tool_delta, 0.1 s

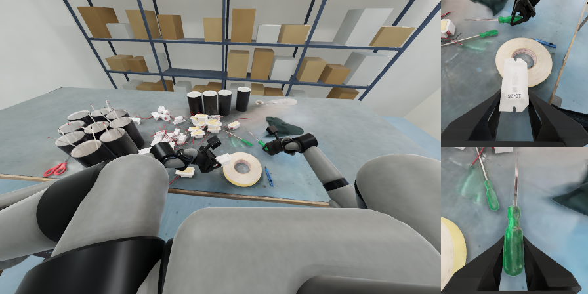R 267 515 489, -30 76 57, 89 1 45, 29. L -12 452 340, 68 66 31, 45 -3 -89, 42. Base. Camera 547, 0 72 69, 100 -1 0

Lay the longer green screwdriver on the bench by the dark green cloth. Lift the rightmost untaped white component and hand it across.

R494500505500499500471 L506502500500501503458 B500500500
